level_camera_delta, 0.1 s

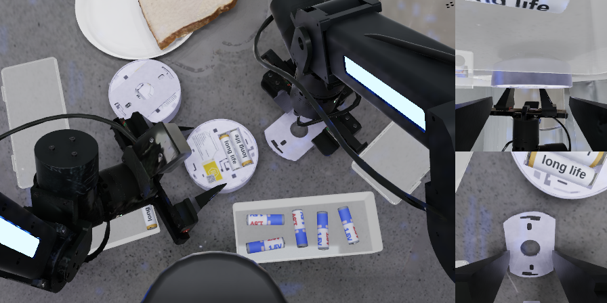R 101 705 265, 0 100 0, -64 0 77, 54. L -36 660 199, 78 43 45, -50 1 87, 82. Camera 719, 0 95 30, 100 0 0

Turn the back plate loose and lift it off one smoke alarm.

R502505500500500500489 L500500500500500500499
